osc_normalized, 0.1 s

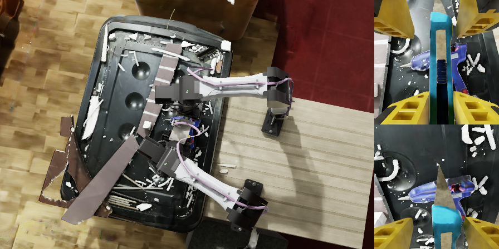R 326 -51 99, -3 18 -98, -100 0 3, 51. L 318 30 107, -1 -56 -83, -100 -1 2, 23. Camera 264 114 1259, 4 -11 -99, -95 -32 0

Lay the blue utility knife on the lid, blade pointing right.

[-0.003, -0.001, 0.001, 0.000, 0.000, 0.000, -0.10, 0.000, 0.000, 0.000, 0.000, 0.000, 0.000, 0.75]
